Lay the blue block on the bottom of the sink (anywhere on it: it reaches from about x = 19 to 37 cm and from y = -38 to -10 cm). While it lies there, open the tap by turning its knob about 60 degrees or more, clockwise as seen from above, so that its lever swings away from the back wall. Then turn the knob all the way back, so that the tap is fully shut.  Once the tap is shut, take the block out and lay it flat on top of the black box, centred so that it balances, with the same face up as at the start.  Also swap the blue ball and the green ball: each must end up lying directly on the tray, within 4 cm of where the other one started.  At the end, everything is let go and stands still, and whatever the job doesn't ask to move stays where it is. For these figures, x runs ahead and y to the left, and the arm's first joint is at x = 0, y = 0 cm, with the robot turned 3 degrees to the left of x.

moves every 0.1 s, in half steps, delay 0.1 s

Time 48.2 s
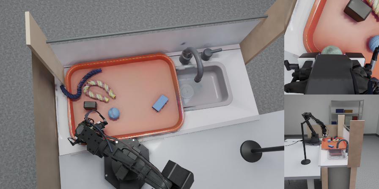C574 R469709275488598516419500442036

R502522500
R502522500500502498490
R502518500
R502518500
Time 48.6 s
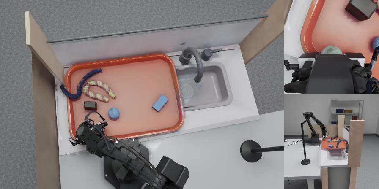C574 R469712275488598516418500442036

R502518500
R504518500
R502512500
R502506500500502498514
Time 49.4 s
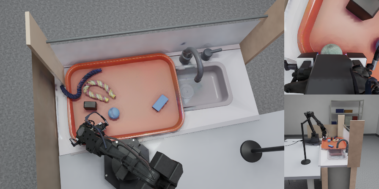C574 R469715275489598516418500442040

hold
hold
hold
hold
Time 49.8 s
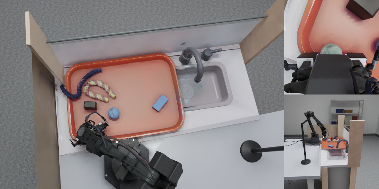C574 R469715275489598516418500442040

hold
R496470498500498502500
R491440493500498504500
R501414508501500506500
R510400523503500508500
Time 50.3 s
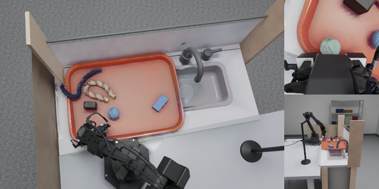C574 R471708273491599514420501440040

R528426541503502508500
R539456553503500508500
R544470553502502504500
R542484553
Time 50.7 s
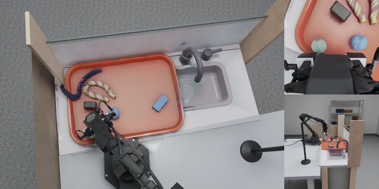C574 R479698282488598514422500438040

R537494552504502502500
R531500544
R524500539
R515496528
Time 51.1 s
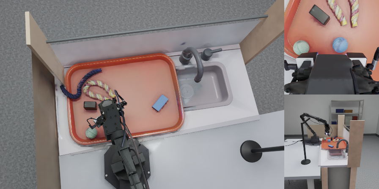C574 R485699289489598515422500437040

R506504517502500502500
R503510510
R503514506
R502514504498502500500
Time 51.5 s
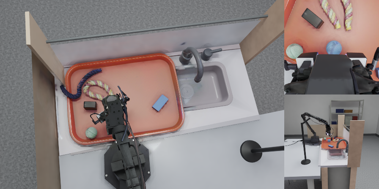C574 R486700292488598517422501437040

R502516500
R504514500
R504514500
R502510500500500502500
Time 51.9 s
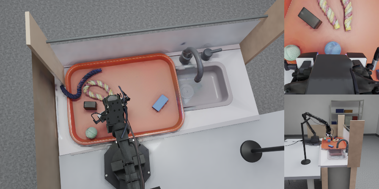C574 R487702293488598516422501437040

R500506500
hold
hold
hold
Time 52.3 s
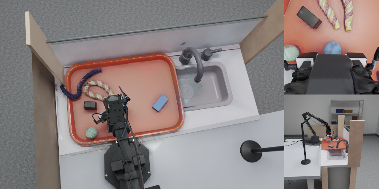C574 R487704293488598516423501437040

hold
R498520500
R496542502500498500500
R496548498
R496542496
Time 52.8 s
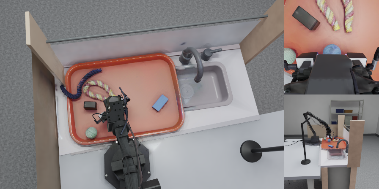C574 R487709294488598517422501437040

R496534498
R498528498
R498514498498498500460
R498504498498498500460
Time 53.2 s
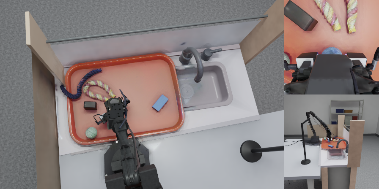C574 R487715294488598516422501437036

R498500500500498500465
R498500500500498500465
R498500500500498500464
R500478504502500498490
R503456506
R506420505504500498490
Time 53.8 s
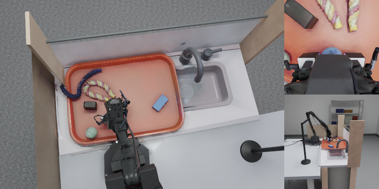C574 R487714292489599512423499436036

R505390509508502499490
R503422510510502501490
R501466512510502501490
R501490506
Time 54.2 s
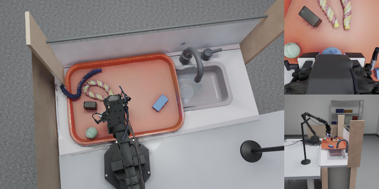C574 R488700292489598516423502436036

R502494504
R502492504
R502492504
R502492504
R502492504
R502492504
R502492504
R502492504
R500494504
R500496504
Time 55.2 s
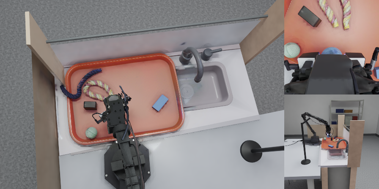C574 R488700292489598516423502436036

hold
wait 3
R478498518505494507490
R456496535510492515490
R444494550518492522490
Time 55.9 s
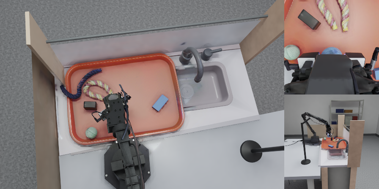C574 R486699295487597519422502437036

R442496552522488522490
R458498538516492516490
R458500538515494514490
R448502549518492518490
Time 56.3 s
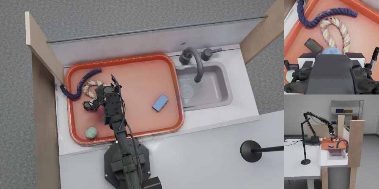C574 R476698305471590532425500434036

R455502539514492516490
R458508538513494513490
R449512547517494514490
R444514552516494516490
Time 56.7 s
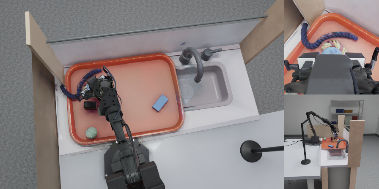C574 R467698315460581542428500431036

R446524548518492518490
R448530549520494518490
R466528531511498511490
R474534519
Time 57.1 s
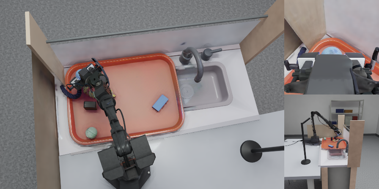C574 R458702325448570550431501428036

R476538517502498502490
R476538514
R485526506
R486522502500498500490
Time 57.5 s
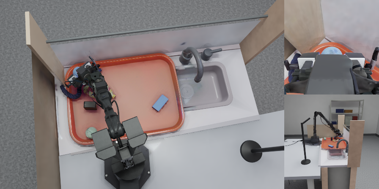C574 R455707328447568551431501428036

R486524500500498502490
R486526496
R486522496
R488514497
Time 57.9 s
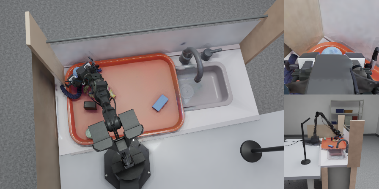C574 R454711329448568552430501428036

R488514497
R490516499
R488518499
R488514497
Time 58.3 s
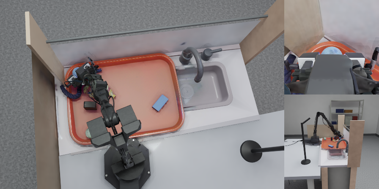C574 R453713330448568551430501428036

R490508495500496502514
R490506495500496502506
R494504495498498500505
R494506495
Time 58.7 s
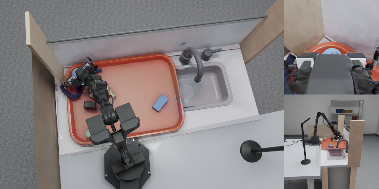C574 R453714330447567551431501427041

R494504495
R494504495
R494506495
R494504495
R496504496
R496504496
R496506496
R494506495
R494504495
R496504496
R496504496
R496506496
R496506496
R496504496
R496504496
R496506496
R496506496
R496504496
R496504496
R496506496
R496506496
R494504495
R496504496
R496504496
R496506496
R496506496
R496504496
R507482491498500498500
R520460484498502496500
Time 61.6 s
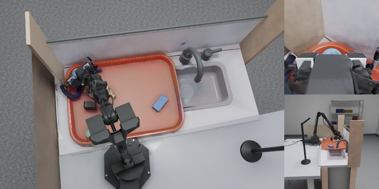C574 R452714329446568550432500427041

R533436477500504498500
R538426470500504500500
R557454472496520498500
R567480479492534495500
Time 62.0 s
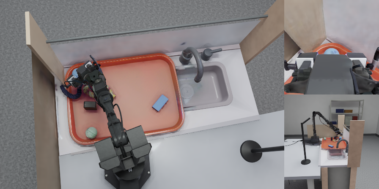C574 R458700326448568552430500429041

R571502476489536495500
R571502476490534497500
R569504473488534499500
R568506469486532498500
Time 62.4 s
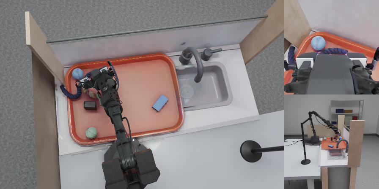C574 R473698322464573558413495451041

R568506469486532498500
R570504471486532498500
R569504473486534498500
R570504471486534498500
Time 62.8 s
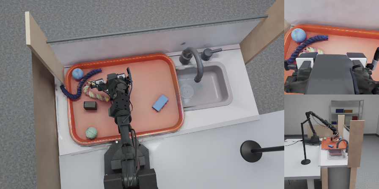C574 R487698318479578559403493475041

R568504471488534499500
R570504471488536499500
R569502475488534499500
R569496479490534499500
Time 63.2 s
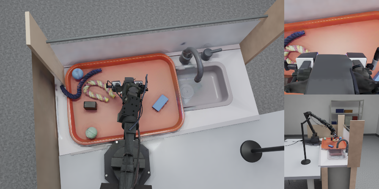C574 R502697314494583556400493500041

R569496477488536499500
R567500477488534499500
R567502479488534501500
R567504479486536500500
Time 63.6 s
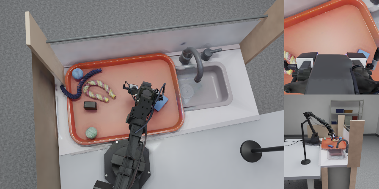C574 R514698310506587549403494522041

R560510480486536500500
R552516484488532501500
R529512489492518501500
R517518492492516501500
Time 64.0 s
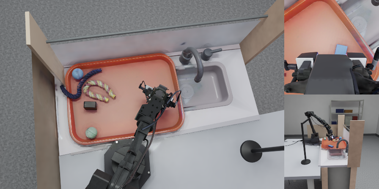C574 R526699306517590539411497545041

R513526491492518499500
R513528493494514499500
R509526495494512501500
R505518494496508502500
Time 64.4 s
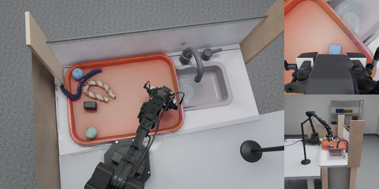C574 R529702305521592534417499555041

R500516496496504500500
R496520496496506500500
R494524497496506502500
R492526497496504502500
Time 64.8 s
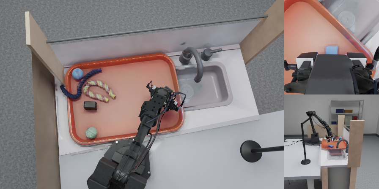C574 R531704306524592532420500560041

R490524495494502501500
R489516495
R490512495
R490510495
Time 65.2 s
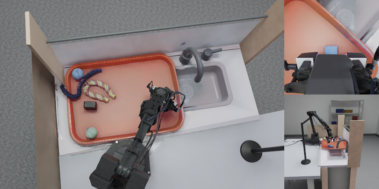C574 R531706306525592530422501563041

R490510497
R490510497
R492508497
R492508495
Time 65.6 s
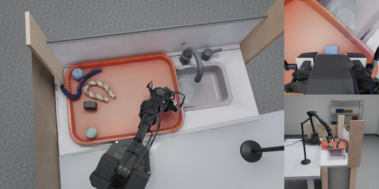C574 R531706306525592530422501563041

R492510495
R490510497
R490510495
R492508495
R492510495
R492510495
R492510495
R492510495
R492510495
R492510495
R492506497
R496504500
hold
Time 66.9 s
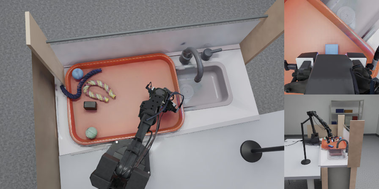C574 R530707305524592530422501562041

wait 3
R498522500
R498544500
R496550496
R496546496
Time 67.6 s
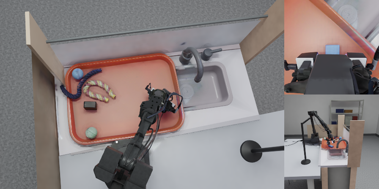C574 R530714305524592530421501562041

R498534498
R496528498
R498516498500500502460
R498506498500498502460
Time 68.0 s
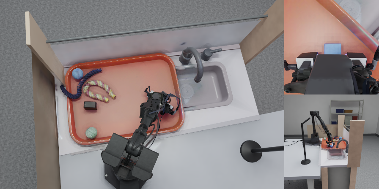C574 R530719305524592530421501562034

R500500500500500502472
R502498500500502500473
R502500498500504500473
R502476504502502500490
